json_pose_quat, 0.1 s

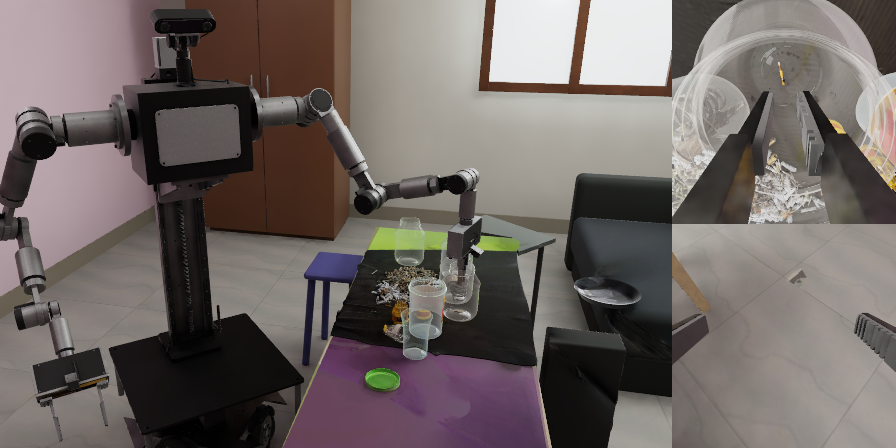R 393 -394 -48, 77 2 -64, 1 -100 -1, 92. L 478 650 118, 0 0 -100, 47 -88 0, 15. Base. Camera 1653 -445 860, -82 47 -34, 50 87 0
{"right": {"position": [0.393, -0.394, -0.048], "rotation": [0.009, -0.904, -0.001, -0.427], "gripper": 0.092}, "left": {"position": [0.478, 0.650, 0.118], "rotation": [0.001, -0.970, -0.244, 0.002], "gripper": 0.015}, "base": [0.000, 0.000, 0.000]}

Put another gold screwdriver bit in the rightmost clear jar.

{"left": {"position": [0.475, 0.647, 0.162], "rotation": [0.001, -0.970, -0.243, 0.001], "gripper": 0.014}}
